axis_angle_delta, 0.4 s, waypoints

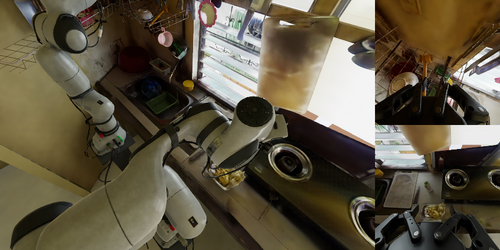R 349 -384 543, 48 0 -88, 0 -100 0, 89. L 617 471 769, 51 22 -83, 39 -92 1, 45. Camera -60 -446 1089, 42 43 -80, 72 -70 0

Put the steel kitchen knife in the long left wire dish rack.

right position: 0.0 0.0 0.0
left position: -6.1 -16.2 -1.2; rotation: 0.84 -0.51 -0.18 4.0; gripper: 4.5
